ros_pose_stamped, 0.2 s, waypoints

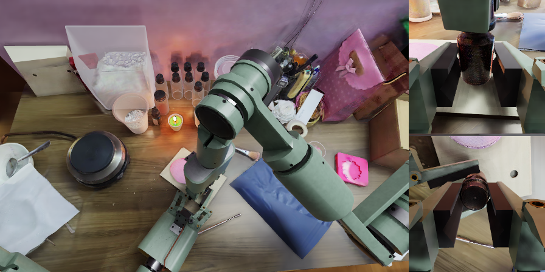R 391 -36 72, -1 0 -100, 65 -76 0, 20. L 385 -32 28, 79 -55 -26, -57 -82 0, 24. Camera 268 0 626, 42 -7 -91, -5 -100 5
right_pose: {position: {x: 0.3905, y: -0.0357, z: 0.0715}, orientation: {x: 0.939, y: 0.345, z: -0.003, w: 0.001}}
right_gripper: {position: 0.0200}
left_pose: {position: {x: 0.3850, y: -0.0319, z: 0.0277}, orientation: {x: 0.758, y: -0.237, z: 0.580, w: 0.180}}
left_gripper: {position: 0.0244}

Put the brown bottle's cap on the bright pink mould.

right_gripper: {position: 0.0112}
left_pose: {position: {x: 0.3850, y: -0.0319, z: 0.0277}, orientation: {x: 0.758, y: -0.237, z: 0.581, w: 0.179}}
left_gripper: {position: 0.0147}
